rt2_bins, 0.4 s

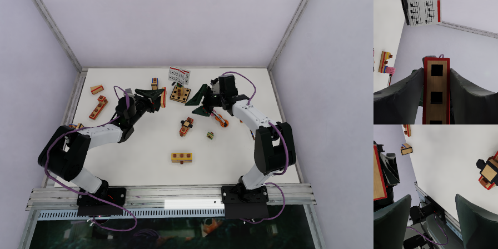R 352 -80 174, 37 76 -53, -15 -51 -85, 56. L 395 51 218, 85 -52 -10, 17 9 98, 31. Camera -154 -36 928, 48 -3 -88, -2 -100 2

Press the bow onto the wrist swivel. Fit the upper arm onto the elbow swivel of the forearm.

0 113 152 144 170 137 135 88 128 129 128 128 128 129 255
